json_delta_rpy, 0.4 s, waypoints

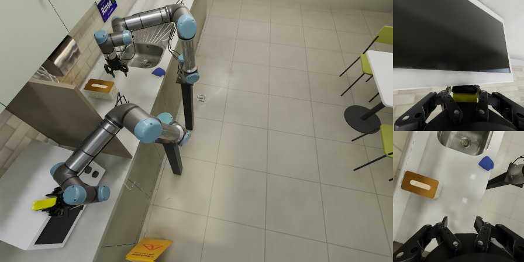R 373 73 309, -1 -1 -100, -95 -32 1, 79. L 398 938 300, 93 32 -20, -32 95 0, 66. Camera -353 928 1293, 10 -47 -87, -98 -21 0

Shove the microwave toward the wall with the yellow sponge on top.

{"right": {"position": {"x": 0.0, "y": 0.0, "z": 0.2}}, "left": {"position": {"x": 0.2, "y": 1.1, "z": 1.2}, "rotation": {"roll": 0.1, "pitch": 0.1, "yaw": 0.0}, "grip": 0.75}}
